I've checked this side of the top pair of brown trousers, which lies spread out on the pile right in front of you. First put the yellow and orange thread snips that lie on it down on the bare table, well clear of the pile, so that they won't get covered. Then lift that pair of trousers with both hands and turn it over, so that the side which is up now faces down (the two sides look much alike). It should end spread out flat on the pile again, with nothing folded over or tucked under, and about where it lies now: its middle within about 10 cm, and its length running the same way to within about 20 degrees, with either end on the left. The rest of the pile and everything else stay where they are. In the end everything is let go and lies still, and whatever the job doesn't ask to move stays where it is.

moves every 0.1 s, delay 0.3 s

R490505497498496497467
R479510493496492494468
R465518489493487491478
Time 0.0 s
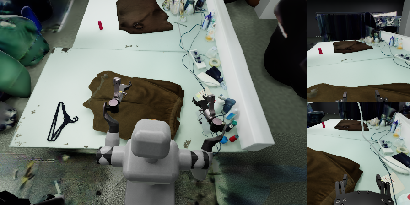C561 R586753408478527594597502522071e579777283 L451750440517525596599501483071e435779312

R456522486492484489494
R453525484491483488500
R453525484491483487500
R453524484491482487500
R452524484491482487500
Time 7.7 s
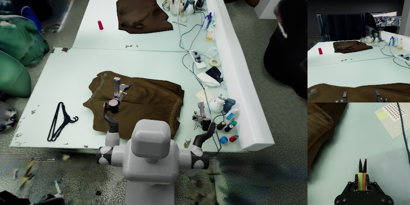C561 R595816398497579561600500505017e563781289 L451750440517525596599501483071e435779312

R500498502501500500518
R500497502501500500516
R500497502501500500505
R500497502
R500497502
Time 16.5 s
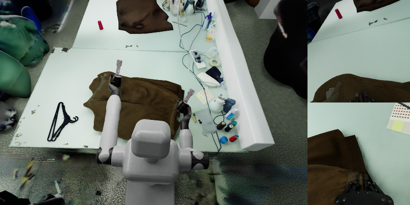C561 R568815434515576563583525450013e561777314 L418793489475563574595531506014e439736362

R496497502 L505507497
R496497502 L505507497
R496497502 L505508497
R497490500502499499490 L504500497500500496490
R497482499503498497490 L503493498502499494490
R495469497506497493490 L504480499506497491490
R494460496507497491490e513502491 L506468501509496489490
R492447494509496488490e516501490 L506451503513495485490
R491436493512495486490 L506441504515494482490
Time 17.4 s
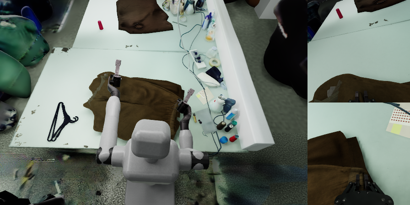C561 R568809433518573566585522452012e562777313 L418791487477563574596525509014e438741360

R490433492512494485490 L505436505516493482490
R493435490511494485490 L505435505517493482490
R495434492512495485490 L504434505517493483490
R498433494512497485490 L501434506517493484490
R500432496514498489491 L501433507517496489490
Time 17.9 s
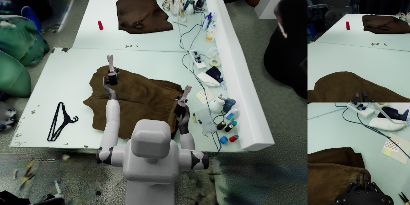C561 R565783430527557577592510461011e567778309 L419769488483552584598498521012e438749356

R501430499516499493491 L500431508518499493491e496495503
R502432500516500494491e502495513 L500431509518501495491e492494504
R501431501515501494491e500494517 L497432508518500497491
R501432501515501495491 L500431509518500496491
R502430502516500494491 L501432509518500495491
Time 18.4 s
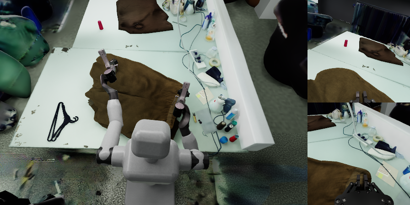C561 R564751428532533589594500466009e572776312 L421742491487533594593471523010e442748356

R503430502516500494491 L501432508517501495491
R503430501516501494491e506486524 L500434508517501495491e494483509
R502429501517501494491e506484525 L500434507518501495491e494481509
R501430501516500495491 L500436506517500496491
R503430501517500494491 L501436506517501496491
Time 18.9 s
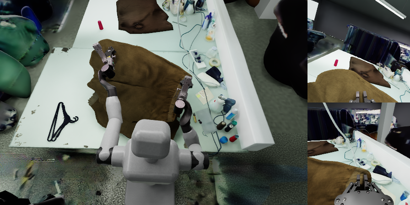C561 R564716429534504594594499466009e574770323 L423711496491505599590458510010e441742359

R505428501518501494491 L502434506519501495491
R505430503518501494491 L500433505519501495491
R505429504519501494491 L501432505519500495491
R505439503517501494491 L501439503517500496490
R505450501514501495491 L501449502514501496490
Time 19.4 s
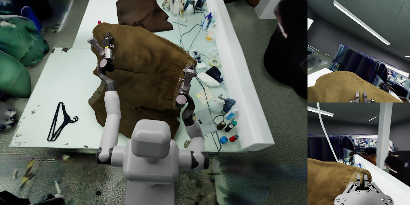C561 R564683431532475591594500467009e579761335 L424684500492477597587451496011e441731364

R505466500510501497491e504488509 L499463500510500497490
R504474499508501498491e501492506 L497471499508500498490
R504485498505501500491 L497482498505500499490
R503490497503501500491 L497488498
R502494496 L498490497
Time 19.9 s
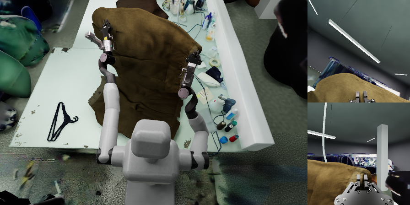C561 R565664433530456585594499467009e583753341 L425666502491459591585449485011e441718367

R502494496 L498490496
R503495496 L498490496
R503495496 L498491497
R502496497 L498493498
R501497498 L499495498
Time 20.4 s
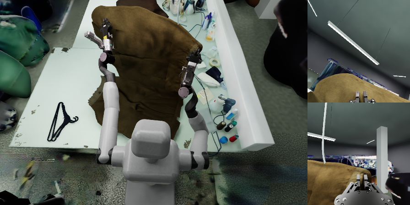C561 R565662433530455584594499466009e583752342 L425664502491458590584449484011e441716367

L499497499
hold
hold
hold
hold
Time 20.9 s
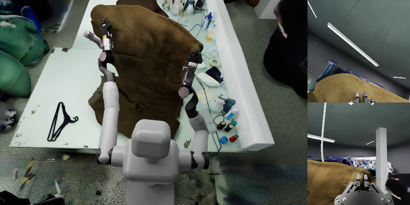C561 R566661433530453583594500466009e583752342 L424662501491456589584449484011e441716367

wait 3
R498511496 L498510494
R497521492 L495520488
R494540486 L492540481501500499490
R493551482 L491551475
R491557479499499499491 L490557471
R491557477 L490554469501500500490
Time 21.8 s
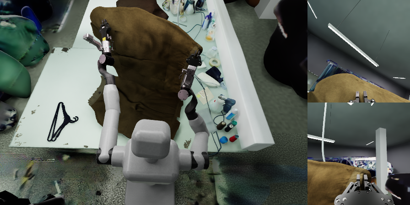C561 R565666430530452583594500466009e584756338 L423666498491455589584449483011e441724365

R488559478e504526452 L488559468e491555467
R483567482494496499491e503523450 L487572470495500499490e489554461
R481567483493494499491 L488571468494499501490
R485554476496495498491 L491553460497499502490
R484546473497495499491 L490536454
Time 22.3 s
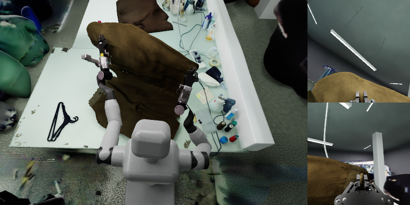C561 R563686416531448579593502465009e589767319 L416685480489449586584449480011e440751354

R485546472496495499491 L490537454500500502490
R485544471497495498491 L489536453e489529451
R485544470497495498491 L489536453499500501490e488526448
R486546471497495498491e506495457 L489538454498499502490
R486545471497495498491e503495457 L489540454
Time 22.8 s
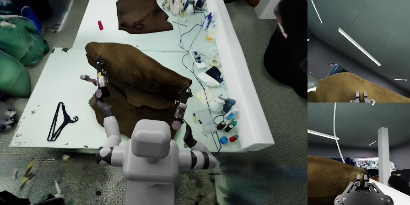C561 R557709402525450583596500471009e594770296 L408707460487452587585449484011e437770332

R486547472495495498491 L489539454499499502490
R486546473494495499491 L489537454499499503490
R486545473494494498491 L488537453498499503490e494506445
R486545473494494498491e500488464 L488537453498498503490e493502445
R487545473494494498491e496490463 L489537453497498504490
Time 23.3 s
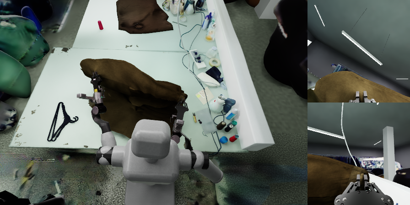C561 R552727387519450585597499478009e598767278 L401724437486452586586451486011e435779308

R488547473493495499491 L489537454497499503490
R488545473494495498491 L489537453498499503490
R487544473494494498491 L489537454498498503490
R486546472493494498491e492489471 L489538455496498504490e496487455
R485548471491494498491e487490468 L489540456494499504490e492484455
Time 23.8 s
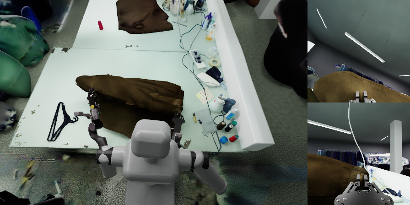C561 R548745373511455589599498486009e599761263 L393741413485453587589455491011e434780284

R487547473489496498491 L492540461492501505490
R488542476490496498490 L493537466492501505490
R489535480492496498490 L494531472493500504490
R489530483493496498490e490493482 L495527476494500503490
R491524486494496498490e488493481 L498522482496500502490e491488483
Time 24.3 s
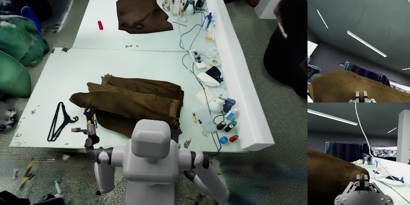C561 R543765360504465593600496494010e597757253 L387757392486457589592461496011e434774265

R492521488494497498490 L499518485496501502490e489489485
R494515491496498499490 L502514491496502501490
R494511494497498499490 L502510494
R495509495497498499528 L503507497498501501528
R495509496497498499528e494497492 L503507498498502502528e491495495
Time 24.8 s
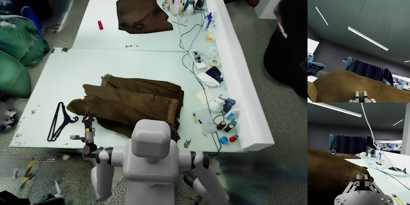C561 R541775354500472596600495498011e594754247 L384767383487462592594465499012e431769257

R496516496494498499523e496496492 L502514498495505504523e484492495
R499522496491499500506 L501522498492507506506
R497531495487497500500 L499531497488510510500
R496537494484496500500 L498535496486512513500
R496538493484496500500 L497538495486512514500
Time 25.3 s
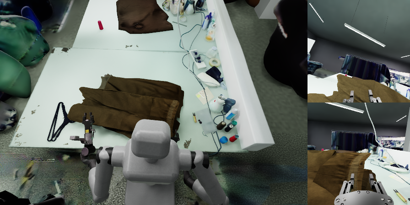C561 R540779353498478597600495501037e594753246 L385770381494465594595470495038e427767256

R496536493484495500500 L497539495486512513500
R497536494484495500500 L497539495486512513500
R496537493484495500500 L498540495485513513500
R496531493487496500500 L499534496488510511500
R496526494489496499500e501497498 L498527496490507508500
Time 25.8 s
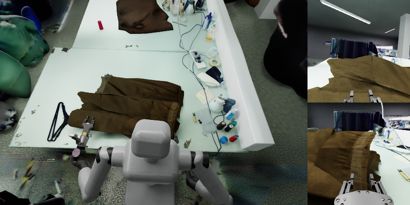C561 R539796351493502600600498507038e597751247 L385787380520487597597490479038e414762257

R496520494492497499500e499498497 L500519496493505504500
R496518492493498499500 L501515496495503502500
R496517492494498498500 L502513497497501501500
R497516492494498498500 L502510497
R497516491495498498500 L502509497
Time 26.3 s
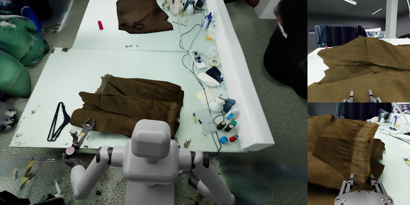C561 R539803352489515598599501511039e600749248 L384797379534505594594501466038e405758260

R497516491495498498500 L502509496497501499500
R497516491495499498500 L502509496497501499500
R497516491495499498500 L502508497
R497516491495498498500 L502507497
R497516491495498498500 L502506497
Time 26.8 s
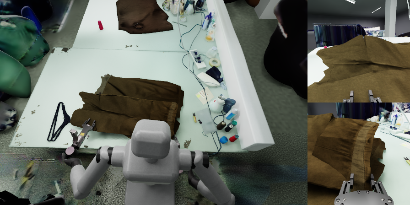C561 R539803352488516598599502511039e600749248 L384798379534506594594501466038e404758261

R497516491495498498500 L502505498
R497515492495498498500 L502505498
R497515492495498498500 L502505498
R497516491495499498500 L502505498
R497516492495499498500 L502505498
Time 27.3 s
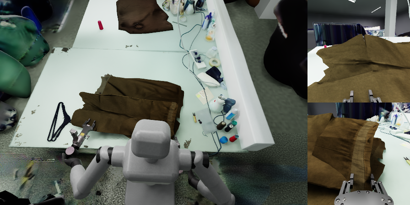C561 R539804352488516598599501511040e600749248 L384798379534506594594501466038e404758261

R497515492495498498500 L502505498
R497515491495498498500 L502504498
R497515492495498498500 L502504498
R497515492495499498500 L502504498
R497515492495499498500 L502504498
R497513493495498498500 L502504498
R498510494495498498500 L502504498
R498508495495498498500 L502504498
R498506496496499498500 L502504498
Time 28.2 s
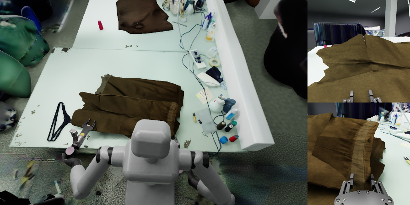C561 R539804352489516598599501511040e600749248 L384798379534506594594500466038e404758261

R498507495497499499460 L502504498499500500462
R498508495497499499460 L502504498499500500462
R499510495497499498464 L501503498499500500474
R498511494496498498470 L501501499500500500493
R497512493496498498474
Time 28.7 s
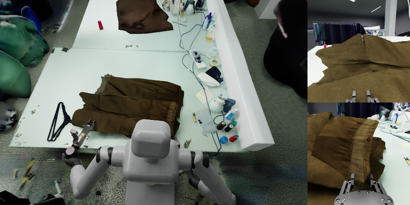C561 R539802352488517598599501512033e601749248 L384799379534507594594500466017e404758261

R496512492496498499477
R495513492496498499480
R494514492495497498486
R494513492495497498489
R494513491495498498489
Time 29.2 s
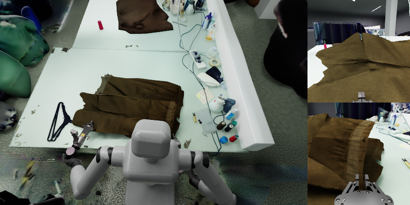C561 R540801352489516598599501511013e601748248 L385800379534508594594500466000e404758261

R494513491496498498489
R495513491496498499490
R495513491496497499490
R495513491496497499490
R495513492496498498490
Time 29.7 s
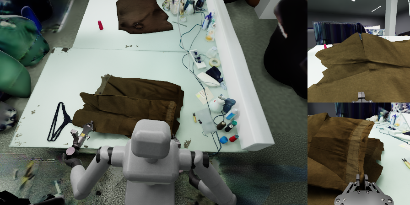C561 R540801353490517598599501511012e601748248 L385800379534507594594500466000e404758261

R495513492495498498490
R495513492495498499490
R495513491496498499490
R495513491496498499490
R495513491496498498490
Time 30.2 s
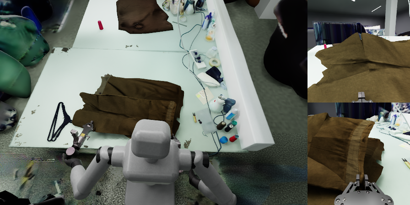C561 R540801353489517598599501511012e601748248 L385800379534507594594500466000e404758261

R495513492496498498490
R496513492496498499490
R496513492496498499490
R496513492496498499490
R496510492496498498490 L500497501496500501500
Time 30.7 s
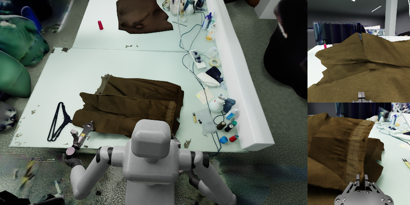C561 R540801352489517598599501511012e601748248 L385800379534507594594500466000e404758260

R496507493496498498490 L500495503492499502500
R497501494496498499490 L500490504487498505540
R498497495496498499490 L500488505484498506540
R500494497497498499490 L501485505483499507540
R501492498 L503485505483499507524
R501493498 L502486505486499506510
